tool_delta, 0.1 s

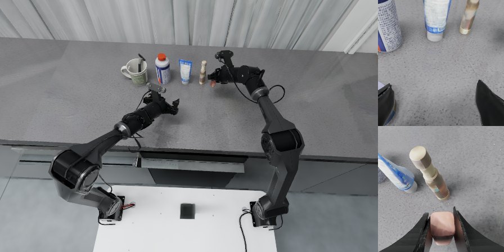R 130 673 621, -39 69 61, 92 22 34, 19. L -72 705 514, 35 53 77, 92 -3 -40, 77. Camera 795, 2 88 48, 100 -2 0

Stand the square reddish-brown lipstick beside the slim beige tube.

R541537513479516489481 L488466493516488493511
